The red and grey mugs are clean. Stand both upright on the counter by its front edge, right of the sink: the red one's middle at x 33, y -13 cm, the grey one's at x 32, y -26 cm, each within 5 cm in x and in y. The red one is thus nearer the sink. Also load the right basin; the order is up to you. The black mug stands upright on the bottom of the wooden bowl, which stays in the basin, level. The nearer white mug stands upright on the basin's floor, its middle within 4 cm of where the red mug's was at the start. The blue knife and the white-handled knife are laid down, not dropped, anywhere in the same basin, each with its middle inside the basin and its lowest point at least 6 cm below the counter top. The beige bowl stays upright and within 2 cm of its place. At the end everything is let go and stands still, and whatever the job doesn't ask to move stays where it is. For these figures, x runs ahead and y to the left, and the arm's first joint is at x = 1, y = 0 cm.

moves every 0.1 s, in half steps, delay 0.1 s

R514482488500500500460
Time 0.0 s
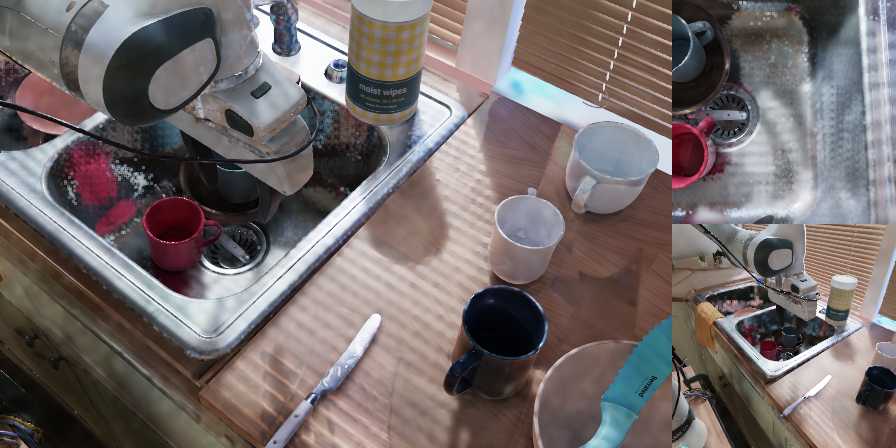C551 R473655384501600504578502438080e408541294

R526462474500500500460
R541442460500500500474
R548424450498500499493
R549414444
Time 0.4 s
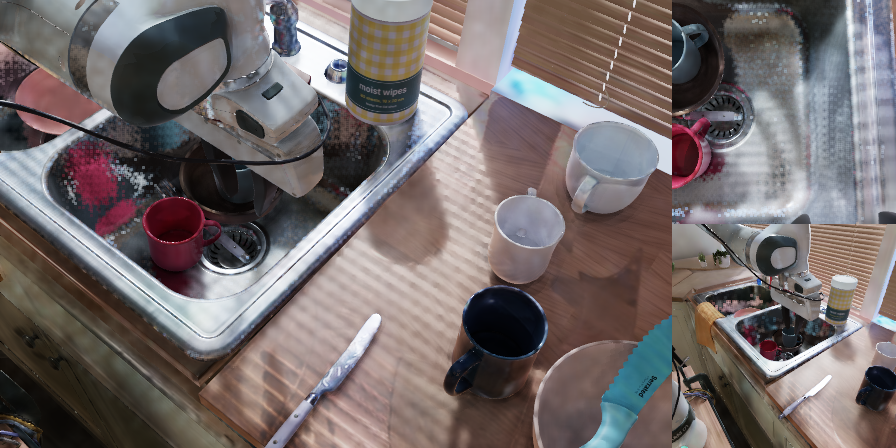C551 R476653382500600504578502437041e407541293

R547410440
R545412441
R545414441
R545416441
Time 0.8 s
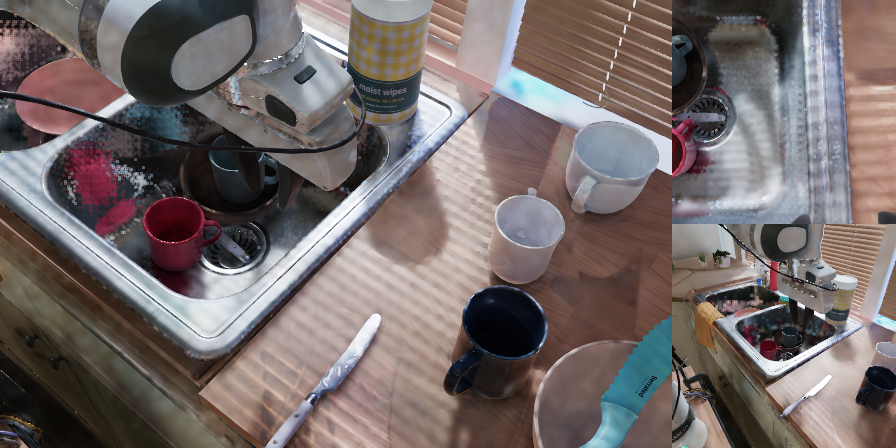C551 R484642375500600504578502437040e405541289

R546416442496498499500
R546418442
R545418444
R545418444
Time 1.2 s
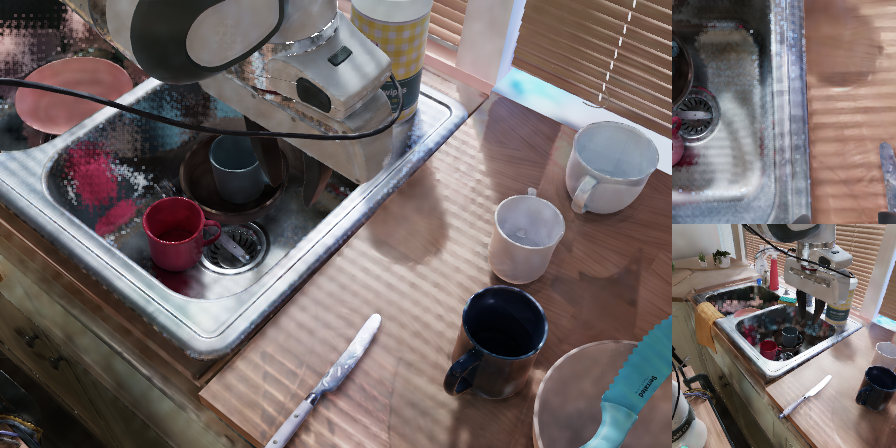C551 R491632368500600504578502437040e403541286

R545418444
R543416443
R543416443
R543416443
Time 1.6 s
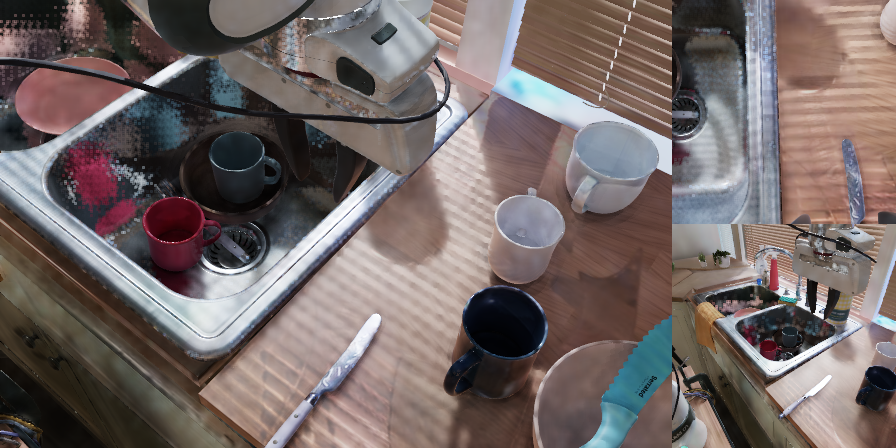C551 R498622361500600503578502437040e403542285

R543418443
R543418443
R545420444496498499500
R547420445
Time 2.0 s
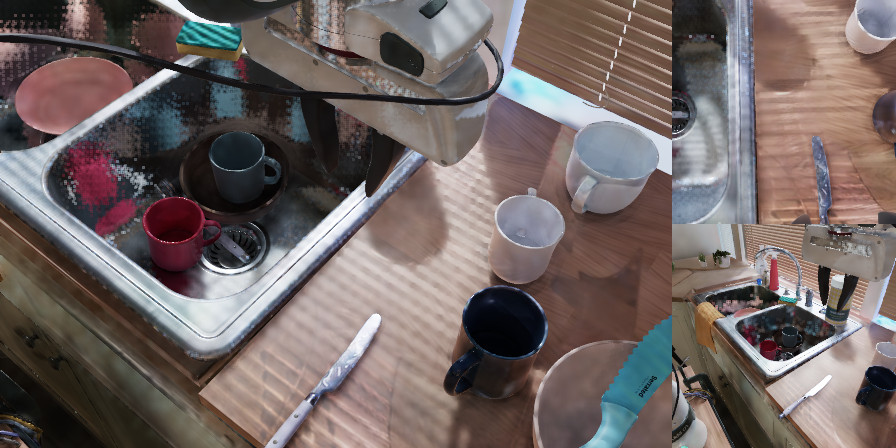C551 R504612354500600504578502437040e404542284

R548422446493498500500
R552424448493498500500
R555426451494500501500
R556428452494500501500
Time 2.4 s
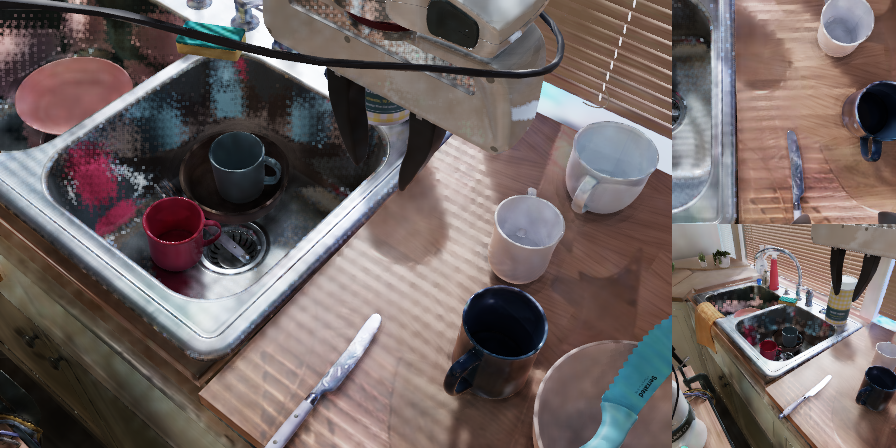C551 R510601346501600504578501437040e405542285

R558428450493500503500
R558428450493498503500
R558426450493498503500
R558426450492498501500
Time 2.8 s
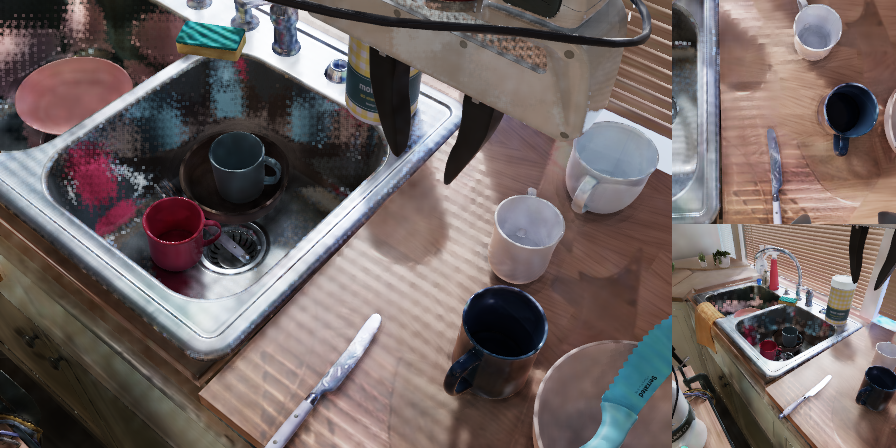C551 R517592339501600503578502437040e409541287

R556424452492500501500
R555426451494500501500
R554426452494500501500
R540446465
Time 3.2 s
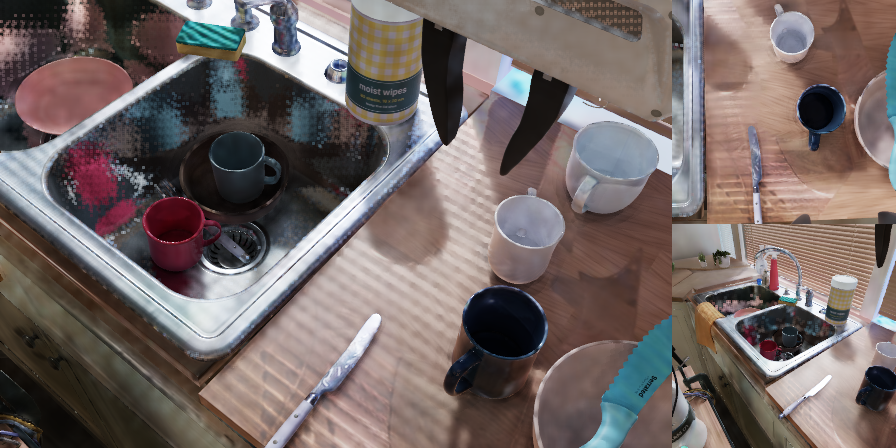C551 R524582332501600502578501437040e414541290

R526464481
R513482495
R506490499
R503492500
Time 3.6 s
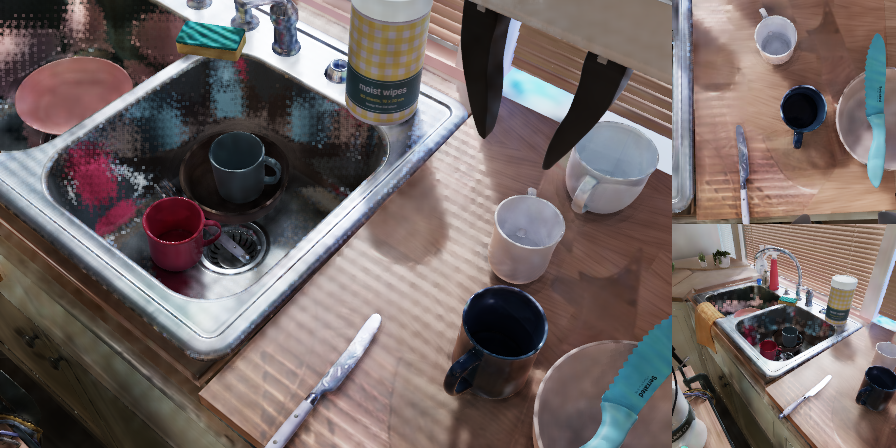C551 R528577329501600501578500437040e418541292

R500490497
R501490498
R501494498
hold
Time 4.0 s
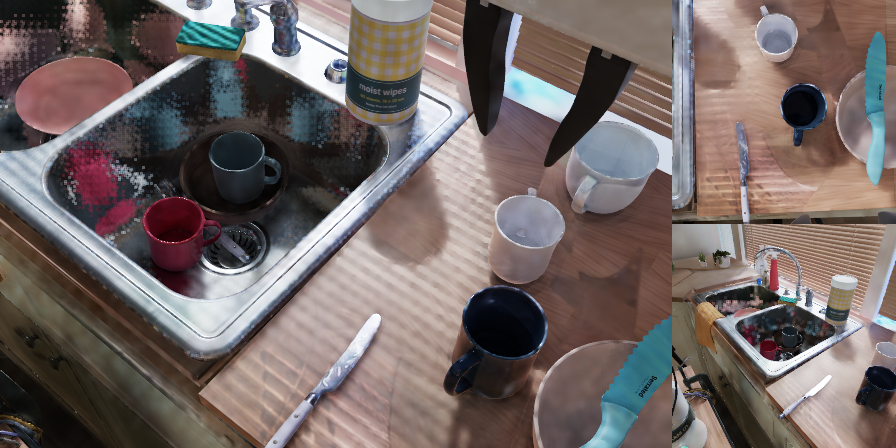C551 R528576329501600500578500437040e419541293

hold
hold
hold
hold
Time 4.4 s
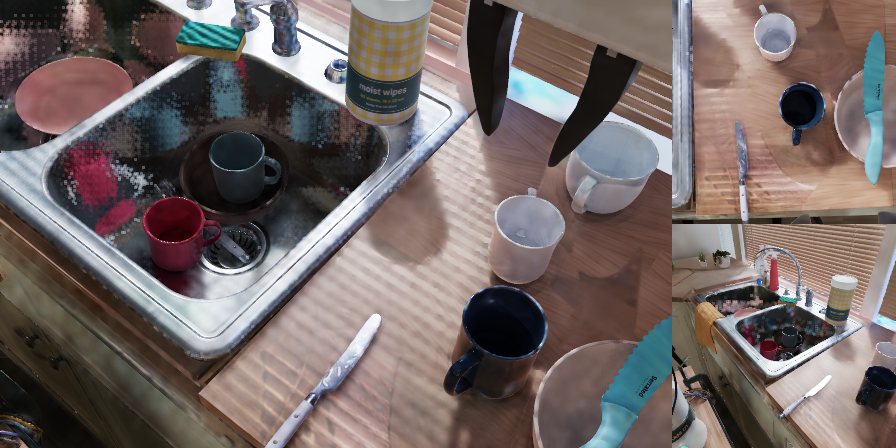C551 R529576329500600500578500437040e419541293

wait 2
R486524500
R472548497
R458572497500498500500
R447588494
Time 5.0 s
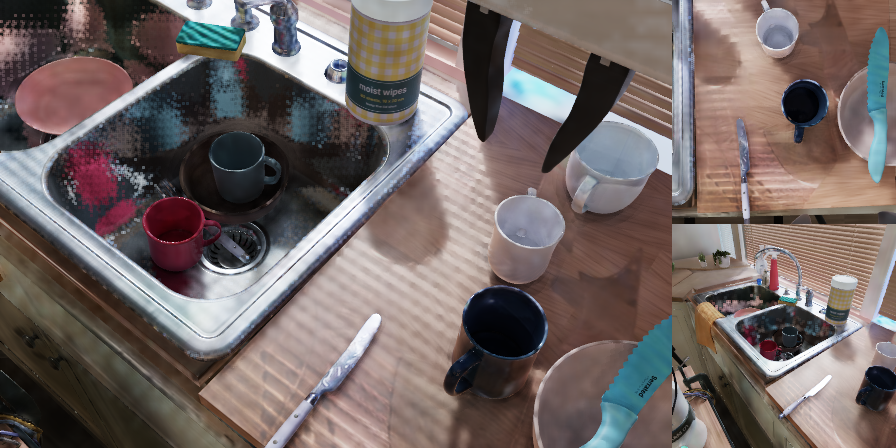C551 R528579329499600499578501438040e418541293

R440592491
R435594488502498494500
R433592487501500491500
R433592487501500491500
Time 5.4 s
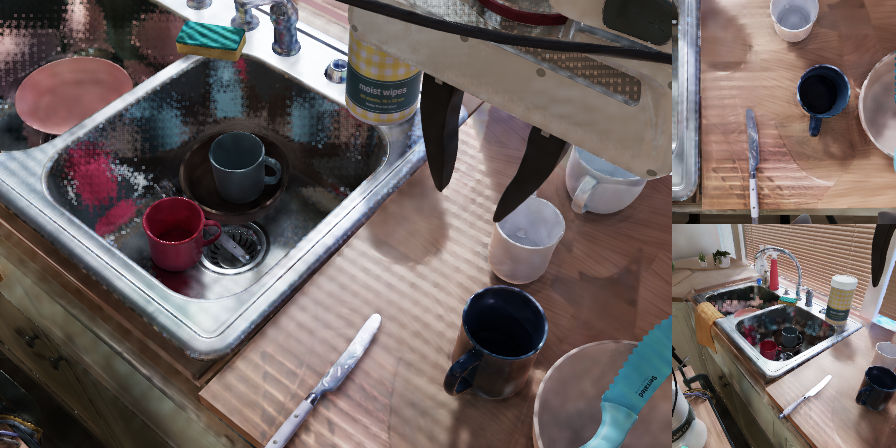C551 R522592329496600500580503440040e413541289

R433594487500500490500
R435594488500500490500
R437594489500500490500
R437594489501500491500
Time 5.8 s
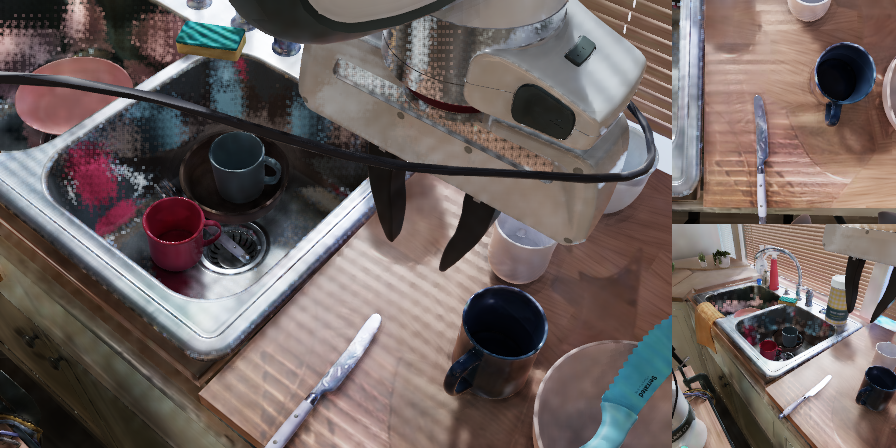C551 R514604328496600500580503441040e405542284

R437592489501500491500
R438592487500500490500
R439592489500500490500
R438592490500500490500
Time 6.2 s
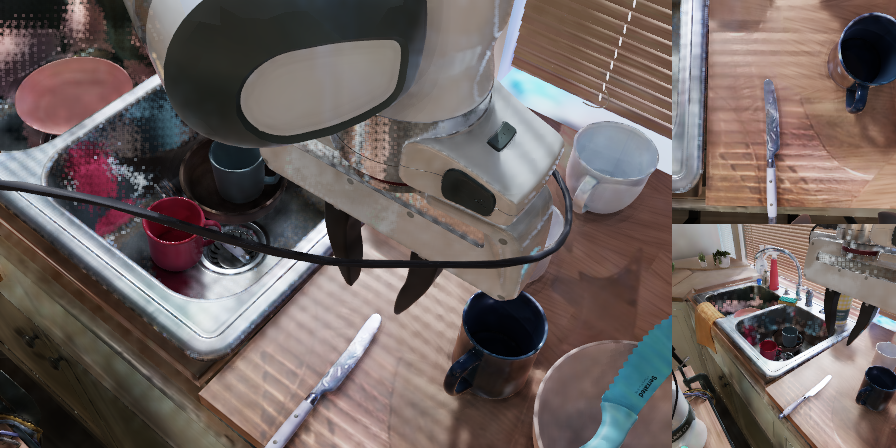C551 R507617327496600500581503441040e399543280

R437592492500500490500
R437590492500500490500
R440590491500500490500
R441590493503500490500
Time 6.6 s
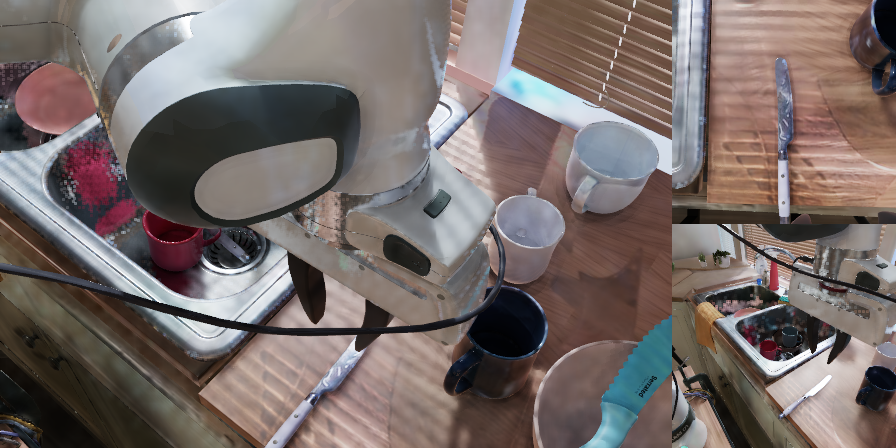C551 R500631326496600499581503442040e394544277

R446592493503500490500
R450594494503500490500
R455596495501500491500
R461596497501500491500
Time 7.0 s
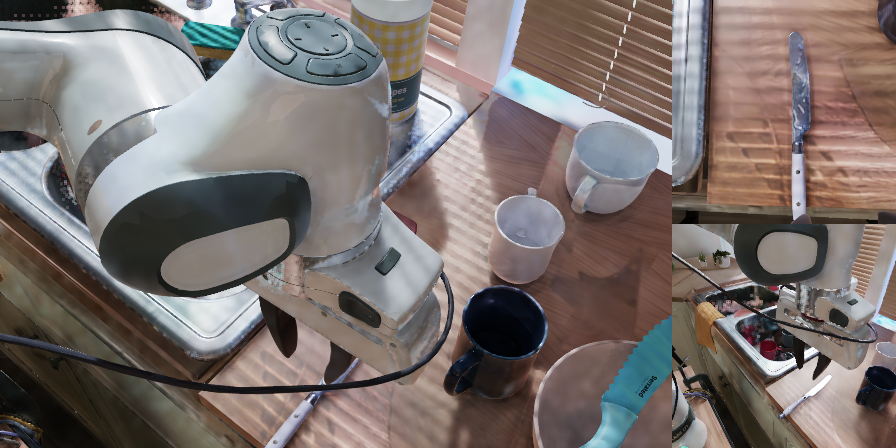C551 R494644325496600500582503442040e391545276

R470568498501500491500
R478564499501500491500
R484560501501500491500
R487560501501500491500
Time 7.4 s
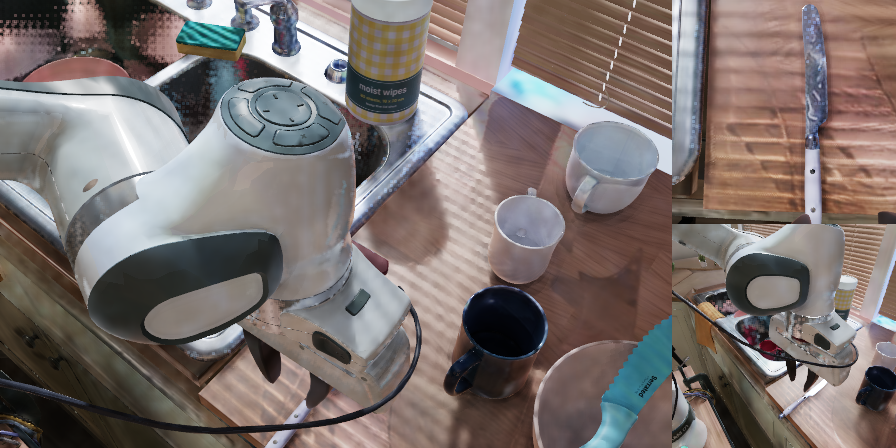C551 R490654325497600500582502443040e391545276

R490550500500500493500
R493548500
R494544501
R497542500
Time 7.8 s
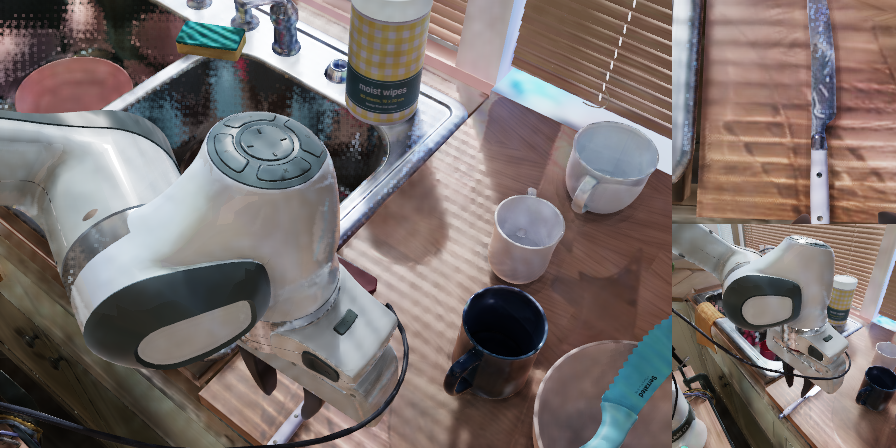C551 R489660325498600500582501443040e392545277

R496540502
R496536502
R496534502
R496532502
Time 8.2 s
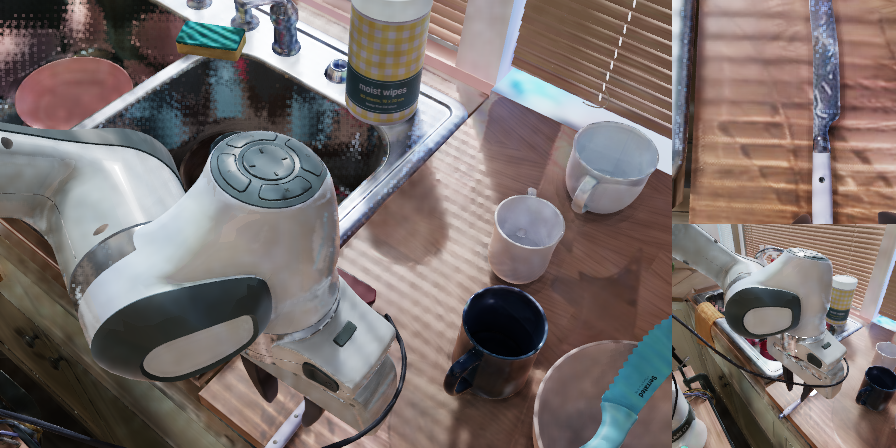C551 R489664325498600500582501443040e394544278

R496532502
R496526502
R496520502
R496516502
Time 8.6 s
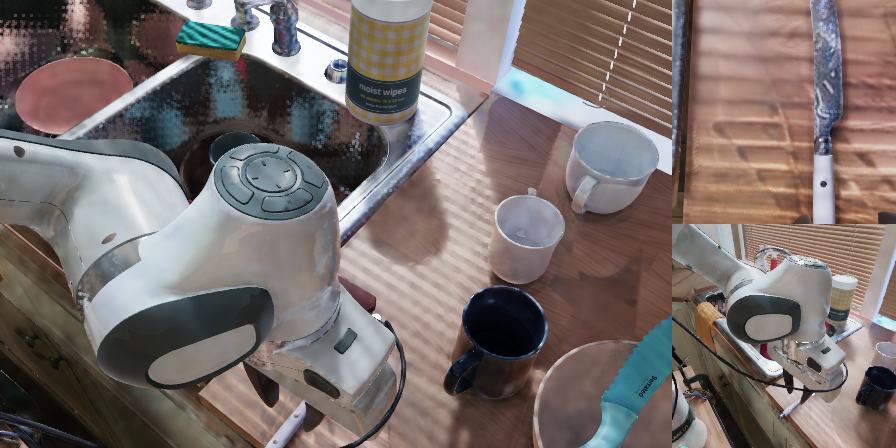C551 R489667325498600500582501443040e396544279

R496512502
R493510503
R492506504
R493502507
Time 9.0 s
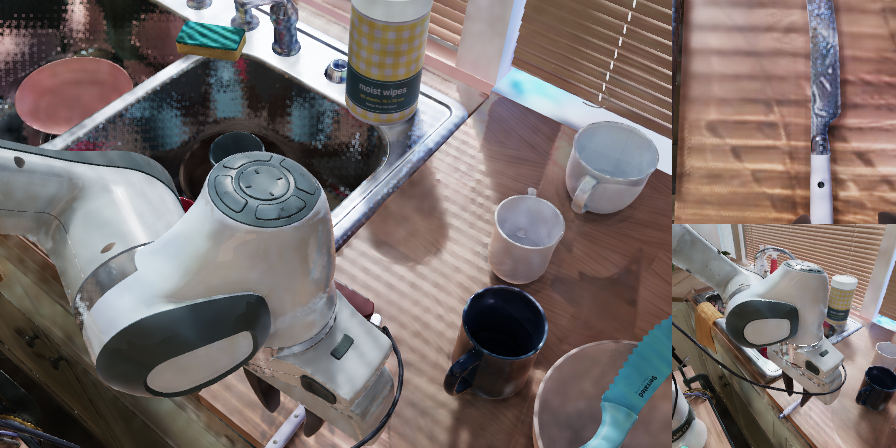C551 R489669324500600499582500443040e397543279

R496498509
R497494508
R499494504
R499494502
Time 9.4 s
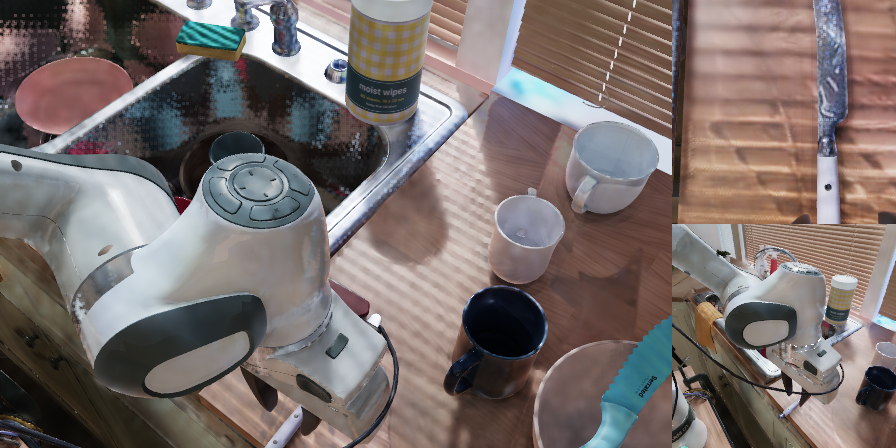C551 R488669325500600500582500443040e397544279

R500494500
R500494500
R500494500
R498496499
hold
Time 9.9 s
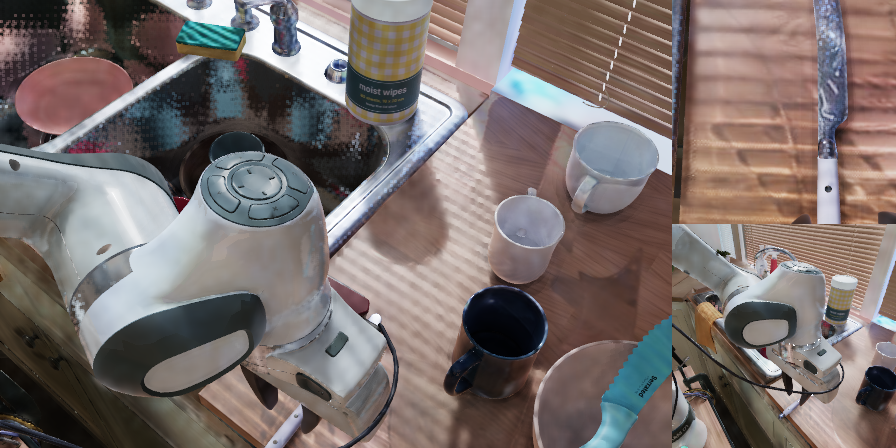C551 R489669325501600500582499443040e397544279

hold
R497500498
R497502498
R497502498
R505516511499502502500
R514532522
R516542526
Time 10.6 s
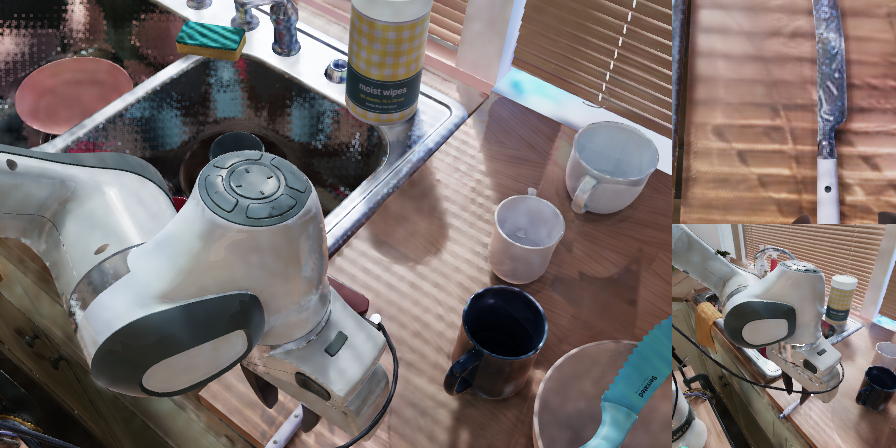C551 R489669326501600500582499443040e397544279

R519554526
R517556517
R516554512
R514540508
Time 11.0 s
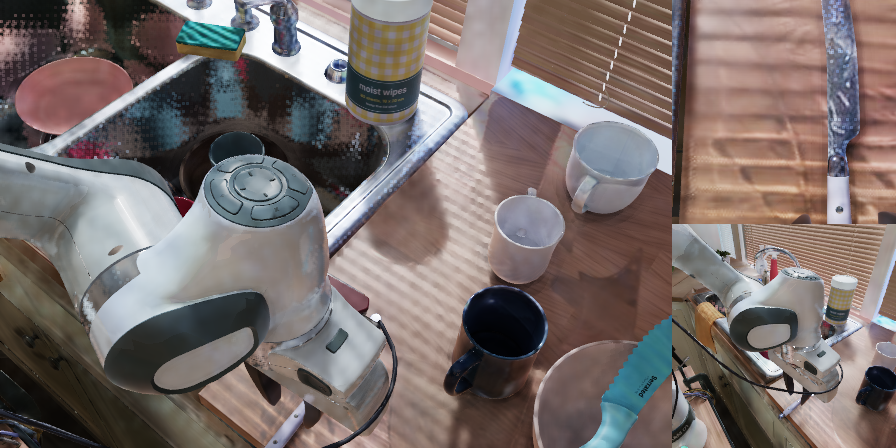C551 R489673328501600500582499443040e401543281

R514528508
R513520509
R513514509
R513514509
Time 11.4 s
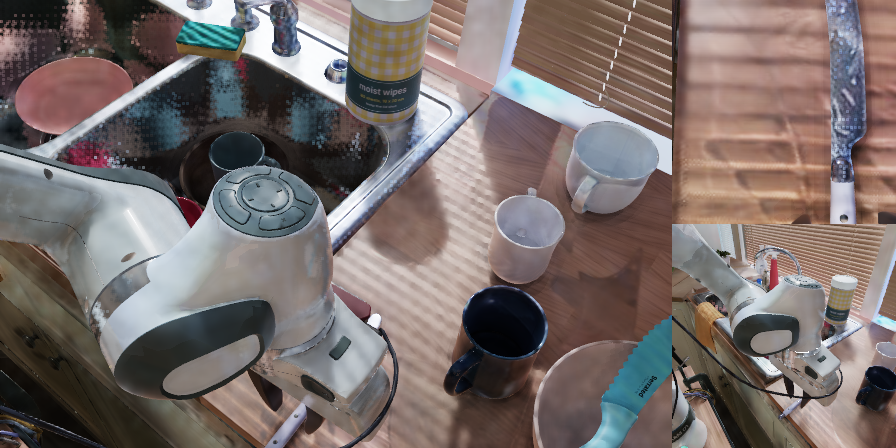C551 R489676328501600499582499443040e404542283

R513514509
R511514508500502503460
R508512506500502503460
R507506505500502503474
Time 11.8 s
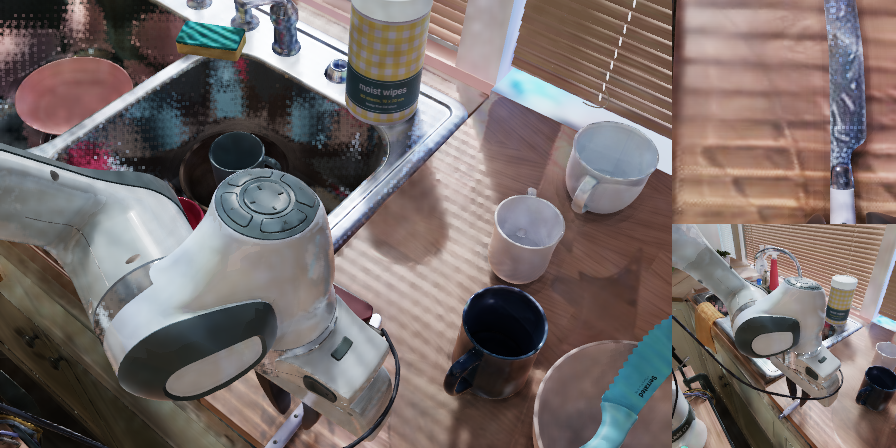C551 R490677328501600500582499442020e406542284

R505504503500502503486
R500504500500500503486
R497504500499500502486
R494478498
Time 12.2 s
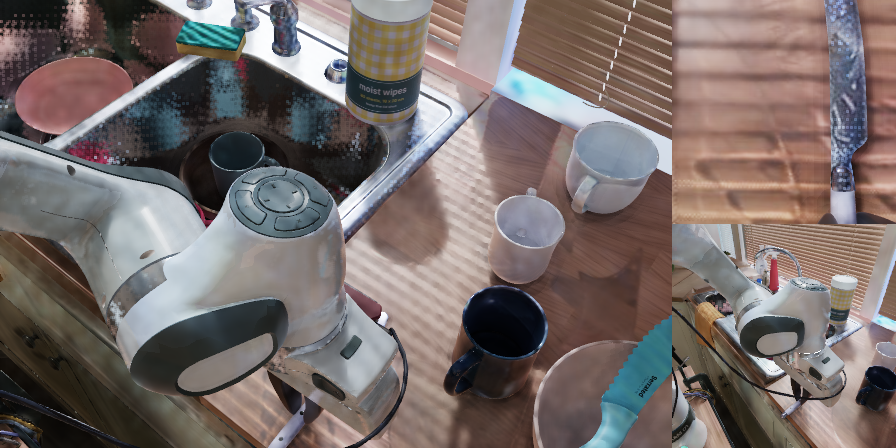C551 R492677329500600500581500441014e408541285

R494454498
R492428497
R494406498
R490414500
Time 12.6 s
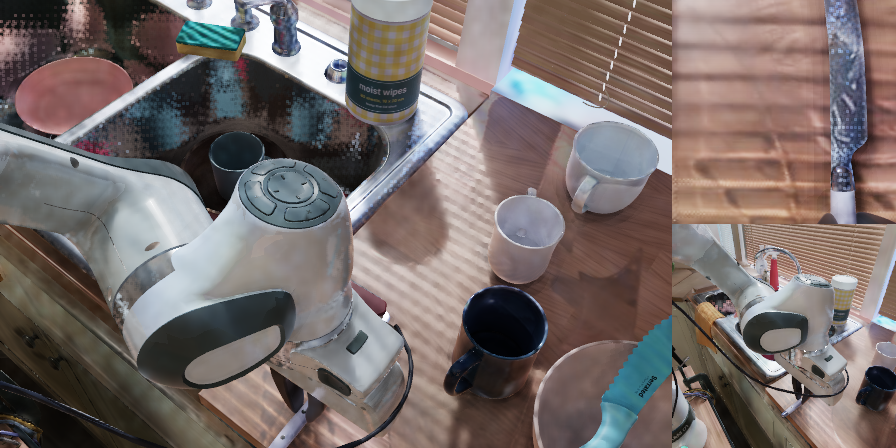C551 R492674329499600499581500441014e407541285

R486432500
R482456497
R479470495
R479478495
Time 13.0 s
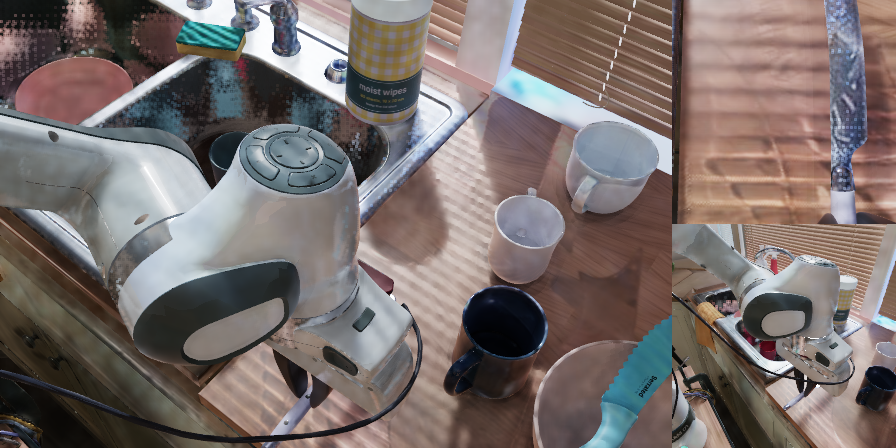C551 R493667329499600499581500441014e402542282

R482480497
R490482497
R494486498
R498490496
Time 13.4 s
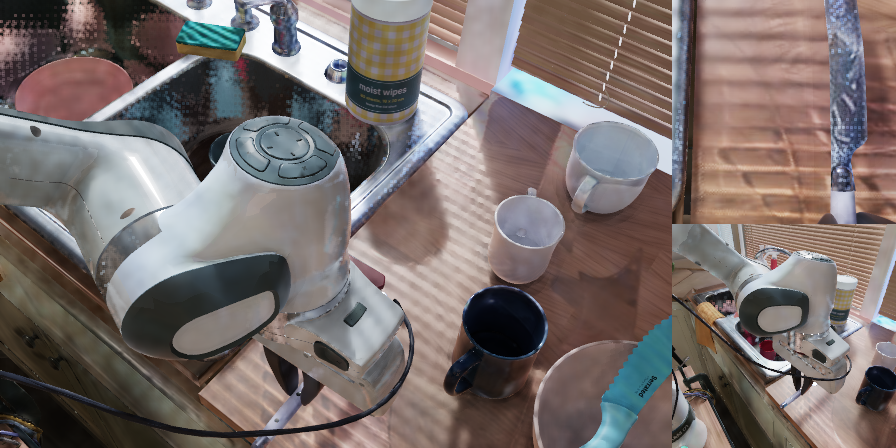C551 R491666329499600499581500442014e400543280

R501496496
R503500495
R505504496
R505504496
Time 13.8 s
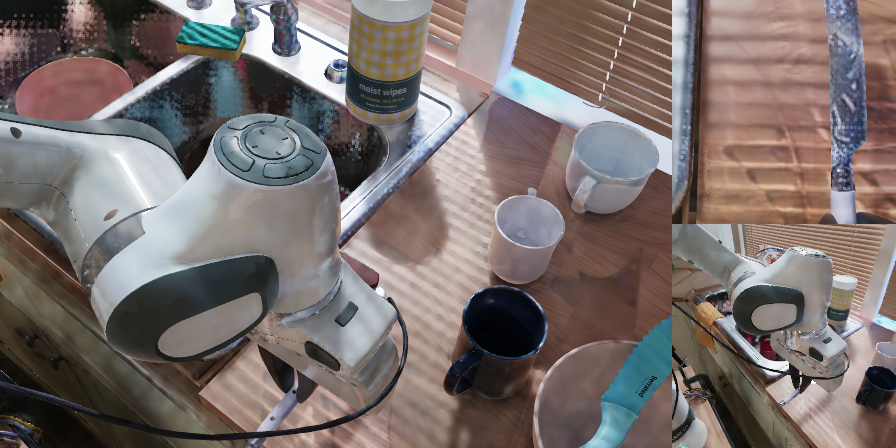C551 R490664329500600500581500442014e397544279

R506504499
R504504501
R504504501
R504504501
R504504501
R504504501
R494504525500502500490
R484506550500506500490
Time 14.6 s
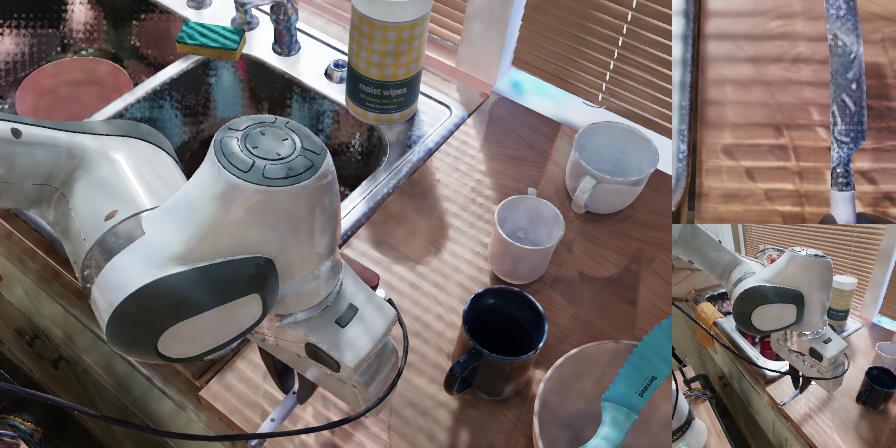C551 R490664329500600500581500441014e397543279

R477504574500510500490
R469506591500512500490
R468506600503512500490
R471504602503512500490
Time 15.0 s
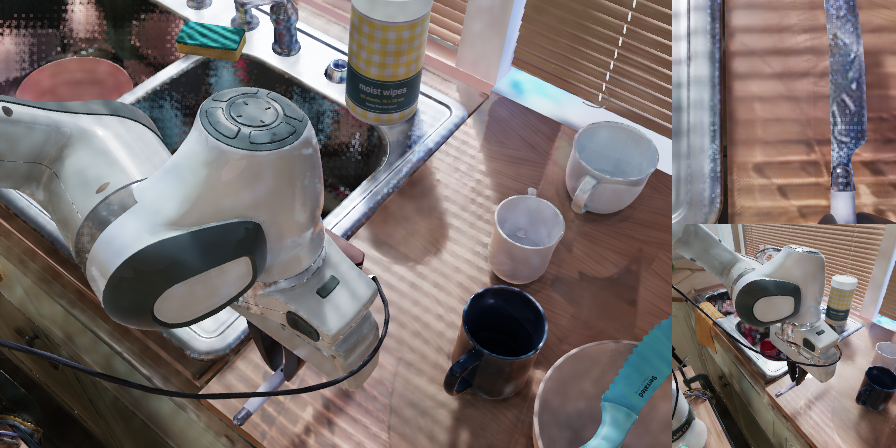C551 R486665337500600499578499438014e398543281

R474502602503512500490
R475502600503514500490
R474502602503514500490
R474504602503514500490
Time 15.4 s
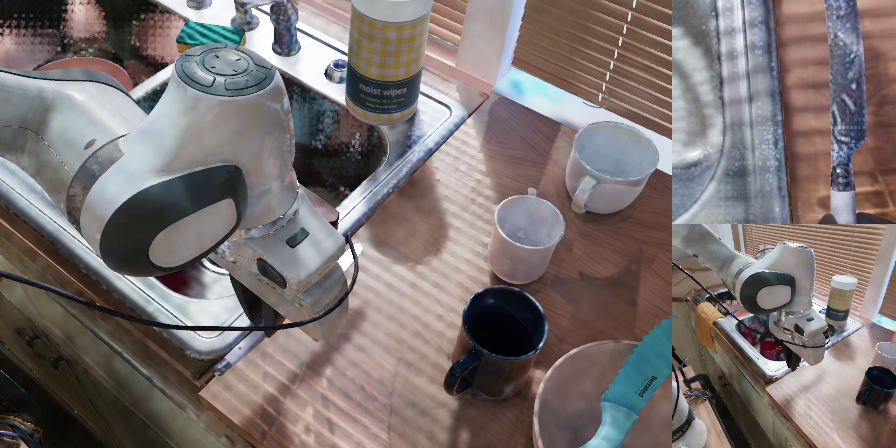C551 R481665350500600499574499433014e401542284

R473504603503514500490
R473504603504514501490
R473504603503514502490
R473504603503512502490
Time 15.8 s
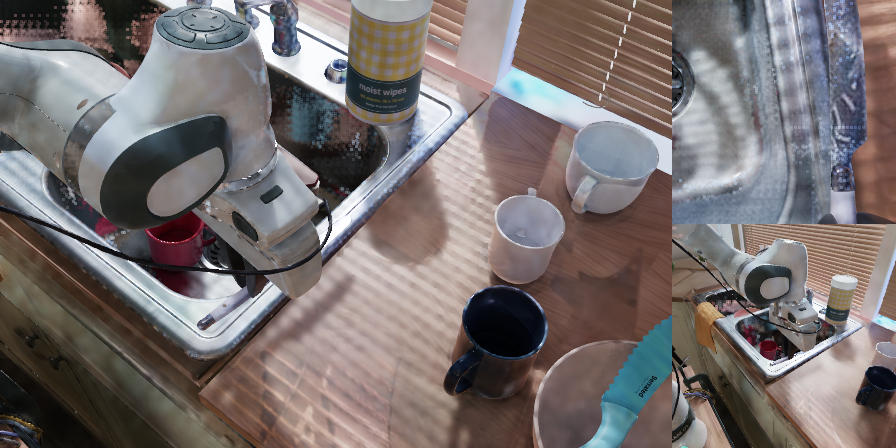C551 R476666363500600499569499428014e404541289

R473510603502514501490
R473514603503514500490
R471522602503514500490
R472526601503514502490
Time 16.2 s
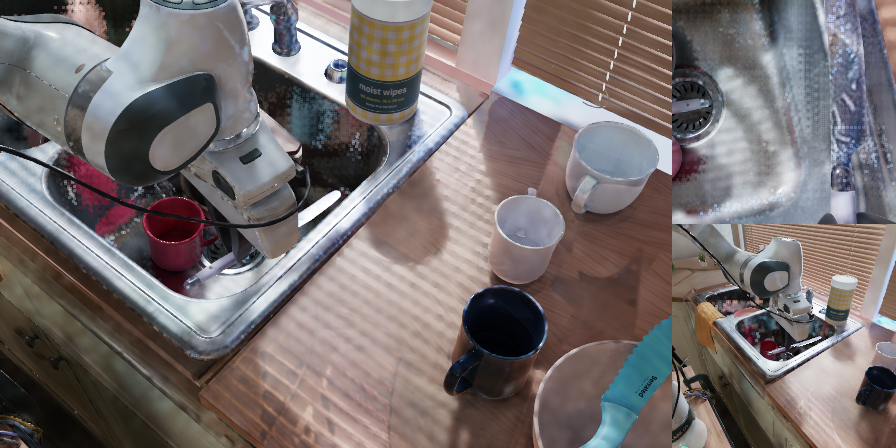C551 R471667376501600498564498423014e409541296

R473536596503512502490
R476542596503512502490
R478552590503512502490
R478558585502512501490
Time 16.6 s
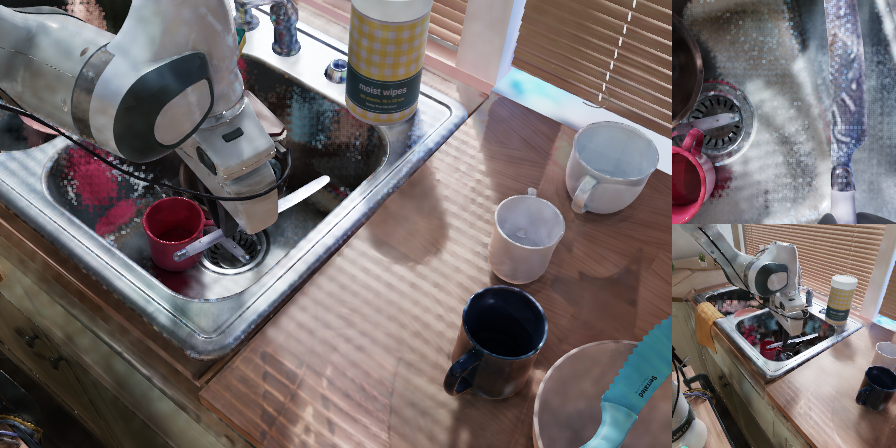C551 R466672388500600499559499420014e415541305

R483568576503510500490
R487574570501508498490
R493582561500506497490
R496586554500506497490
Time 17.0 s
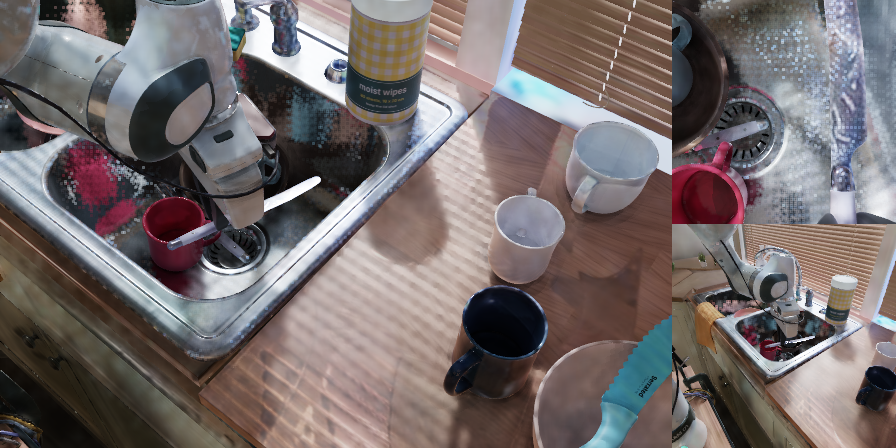C551 R462682397498600500555500416014e422544315

R499590546
R501592540
R504594530
R507594525501502496490
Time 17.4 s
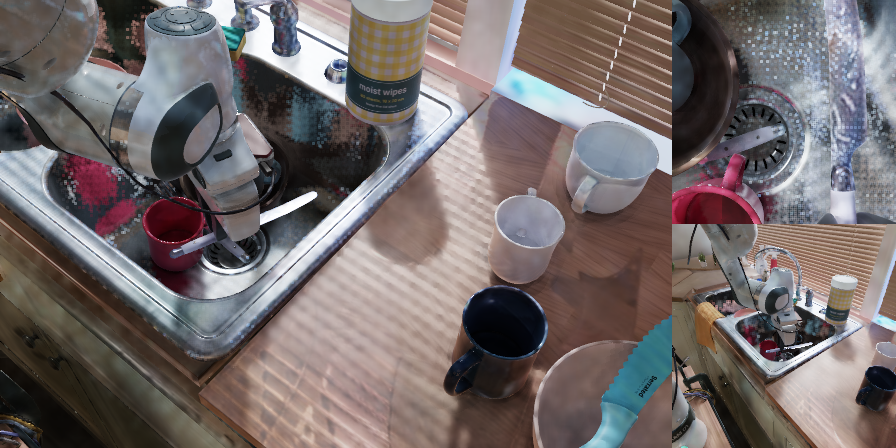C551 R460695402498600499553500415014e430549326

R510596517
R511590515
R511568513
R512558511502498494490
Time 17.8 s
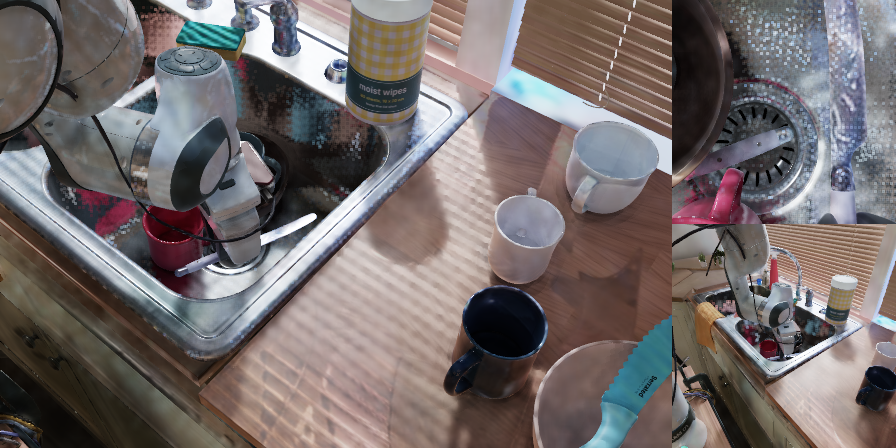C551 R459708403497600499551500414014e437555335

R515546510502498494490
R513540509502498494490
R513532506502498494490
R511528508502498494490
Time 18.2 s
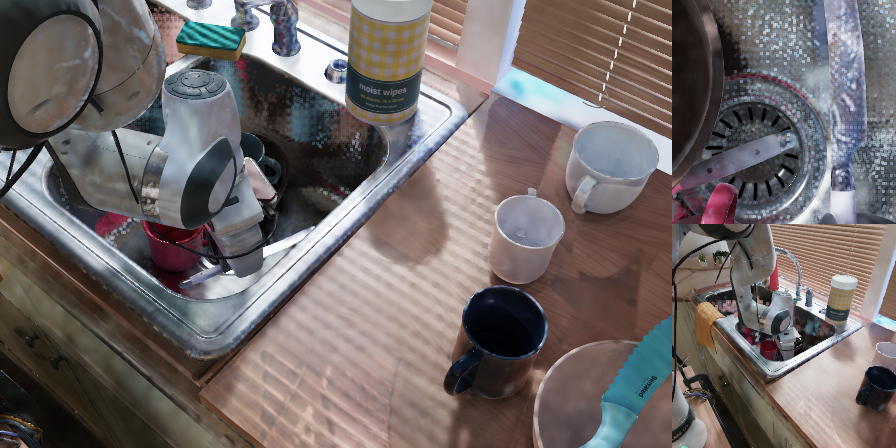C551 R459716404497600499551501414014e440560340

R513524506502496494490
R513522506502496494490
R513522506502498494490
R511522505500498493490
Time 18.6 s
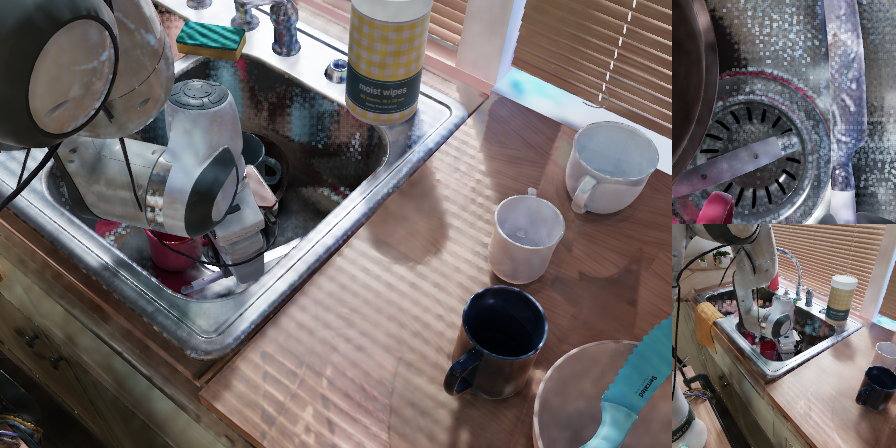C551 R459719404497600499551501414014e441562342

R511522505500498493490
R511516505500498493490
R510510507502496494490
R511506505502496494490
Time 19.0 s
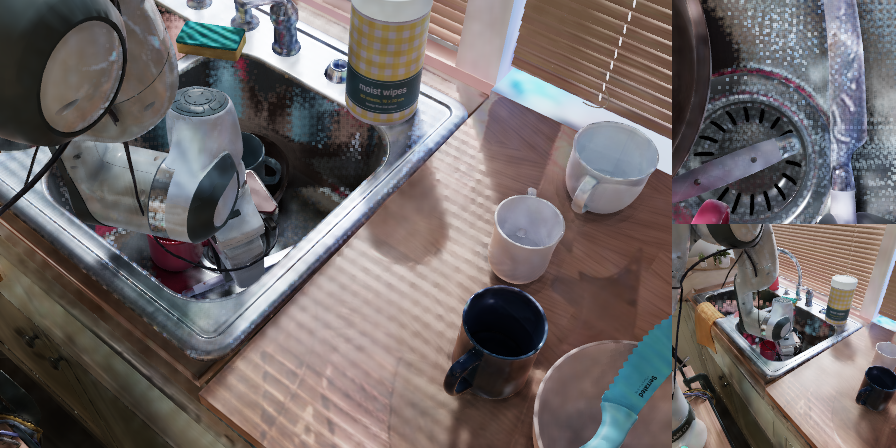C551 R459722404498600499551500414014e441564344

R512506504502496494490
R512506504502498494490
R512506504502498494514
R509506501501498496512
R506506502500498497509
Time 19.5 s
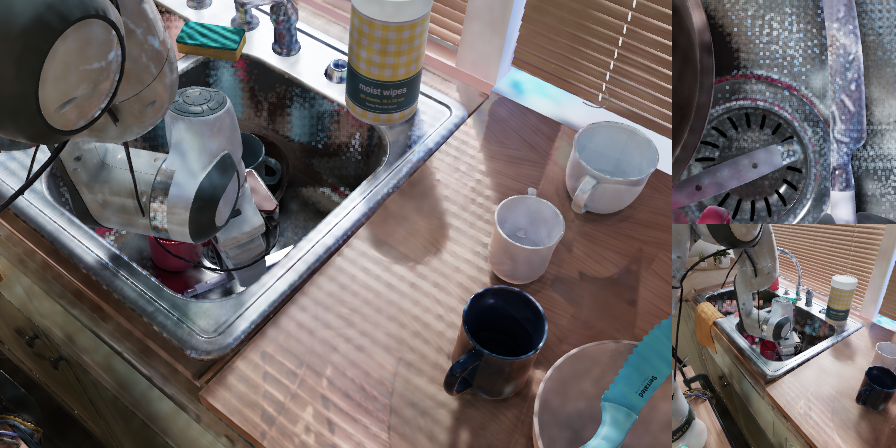C551 R460722405499600500552500414020e441564345

hold
hold
R499496502
R498496499
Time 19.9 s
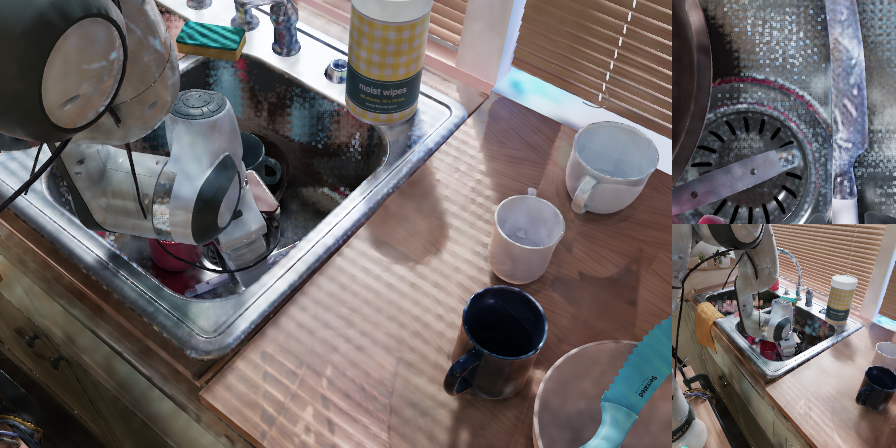C551 R461723405500600500552500415025e441565346

R500496497
R500496497
R500496497
R500496497
R500496497
R500496497
R500496497
R500496497
R500496497
R500496497
R500496497
R500496497
R500462497
R500428497
R496390495
R490364493
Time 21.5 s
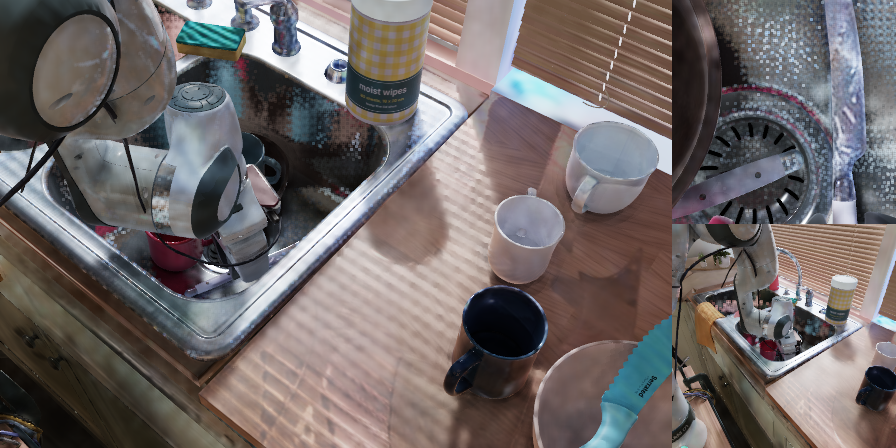C551 R462719406501600500552499415025e439562343

R472368487501500508520
R454386485503500512520
R433422484506498516511
R420452485506498516500
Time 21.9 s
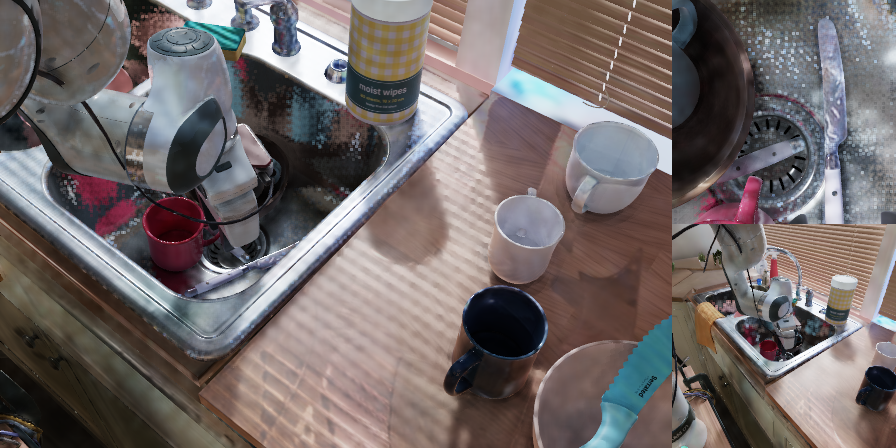C551 R459701407499600501551501414044e433553332

R435478488505498513500
R438490490505498513500
R446494496505498513500
R451494500505498513500
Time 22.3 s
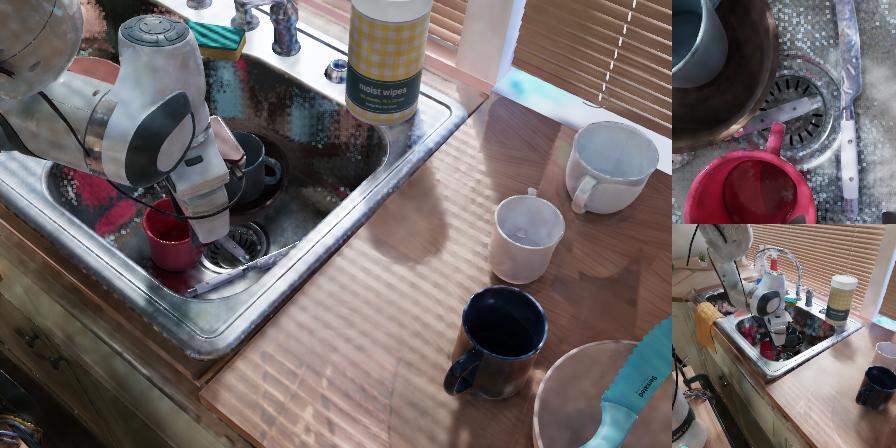C551 R448696406493600503551506414045e429549327

R459494503506498512500
R470502501506498509500
R480508500505498506500
R486512502507498505500
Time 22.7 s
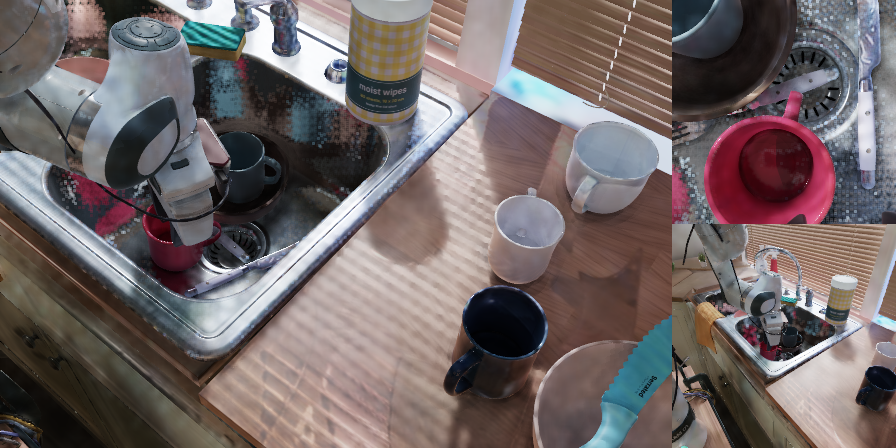C551 R442697405489599503551508414045e428548327

R488516503507500505500
R487518508507500505500
R487522508507500505500
R487522511505500506500
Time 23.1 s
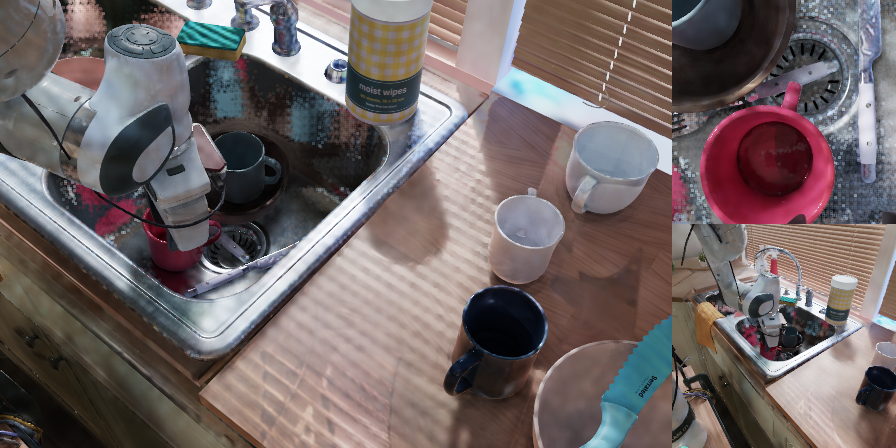C551 R441698404489599504551509414045e427548327

R489520512505500506500
R491518513505500506500
R492516514507498505500
R494514515505498503500
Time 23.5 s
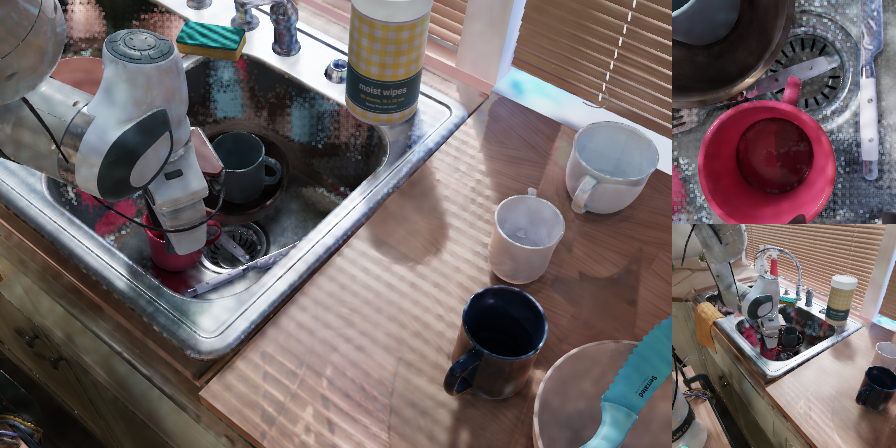C551 R440699404488599504551509414045e428549327

R495514514505498503500
R495514514504498505500
R495512511504500505500
R497510510
